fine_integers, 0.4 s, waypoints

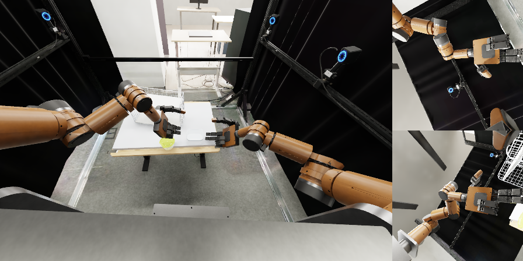R 674 -101 180, 13 92 37, 26 -40 88, 150, tips -95 -46 167, -183 -206 116, -161 -231 110, -37 -90 43, -19 -109 36. L 676 79 235, 24 -97 7, -27 -13 -95, 151, tips -94 46 167, -183 207 116, -160 232 111, -37 90 43, -19 109 35. Base. Head 0 50. Camera 96 -4 835, 64 0 -76, 3 -100 3
67387,-10061,18031,-3892,-16380,-24791,15000,-9539,-4583,16725,-18313,-20615,11646,-16112,-23139,11039,-3698,-9015,4326,-1863,-10903,3574,67642,7913,23537,5705,-20395,22626,15100,-9376,4603,16676,-18255,20712,11567,-15958,23161,11065,-3677,9047,4299,-1853,10922,3458,0,0,0,-1,8693

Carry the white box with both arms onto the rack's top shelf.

67387,-10061,18031,-3865,-16391,-24789,15000,-9395,-4570,16718,-18354,-20645,11593,-16097,-23130,11066,-3775,-9060,4188,-1921,-10937,3462,67593,6127,18605,5753,-20568,23220,15100,-9415,4597,16682,-18275,20727,11540,-15905,23119,11132,-3726,9079,4216,-1871,10935,3428,-51,7,-5,3,8664
